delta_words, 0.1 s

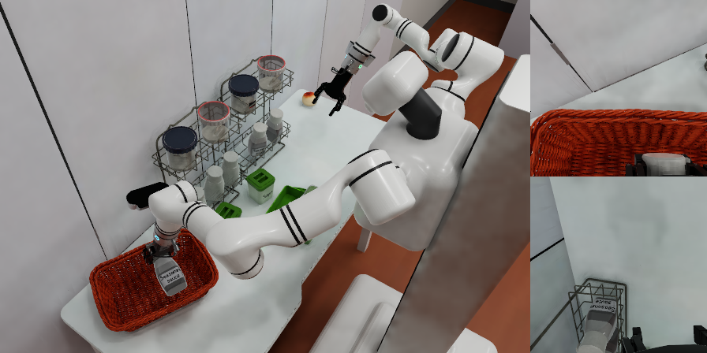R 197 923 1182, -49 83 -26, 78 28 -56, 61. L -267 995 653, -29 94 20, 83 14 53, 42. Camera 1102, 0 73 68, 100 -1 0

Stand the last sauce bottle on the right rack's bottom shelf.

R right 0 tipaway 0 open 1 L right 3 down 3 near 13 tipaway 11 cw 1 tipleft 4 close 2
